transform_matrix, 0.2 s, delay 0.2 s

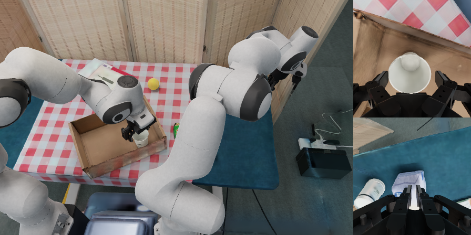R 590 -605 173, 5 20 -98, -96 28 1, 10. L 363 -52 92, -1 0 -100, -73 68 1, 81. Camera -236 -262 1065, 58 4 -81, 7 -100 0
right matrix: -0.275 -0.960 0.051 0.590 -0.940 0.279 0.198 -0.605 -0.204 0.007 -0.979 0.173; gripper: 0.010
left matrix: -0.684 -0.730 -0.009 0.363 -0.730 0.684 0.003 -0.052 0.004 0.008 -1.000 0.092; gripper: 0.081

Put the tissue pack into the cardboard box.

right matrix: -0.273 -0.961 0.050 0.590 -0.940 0.278 0.199 -0.605 -0.205 0.007 -0.979 0.173
left matrix: -0.684 -0.729 -0.009 0.360 -0.729 0.684 0.001 -0.051 0.005 0.007 -1.000 0.168; gripper: 0.082
